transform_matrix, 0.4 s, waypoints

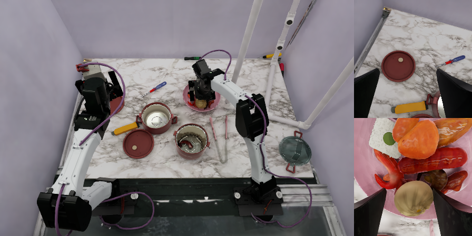R 457 -83 41, 35 10 -93, 11 -99 -7, 73. L 362 318 286, 93 24 -27, 27 -96 9, 86. Camera -169 51 972, 49 -2 -87, -1 -100 1
right matrix: 0.930 0.109 0.351 0.457 0.078 -0.992 0.101 -0.083 0.359 -0.067 -0.931 0.041; gripper: 0.073
left matrix: 0.240 0.271 0.932 0.362 0.155 -0.959 0.239 0.318 0.958 0.088 -0.272 0.286; gripper: 0.086

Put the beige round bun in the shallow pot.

right matrix: 0.931 0.102 0.351 0.457 0.078 -0.994 0.083 -0.086 0.357 -0.050 -0.933 0.038; gripper: 0.071
left matrix: 0.239 0.271 0.932 0.362 0.156 -0.959 0.239 0.318 0.959 0.088 -0.271 0.286
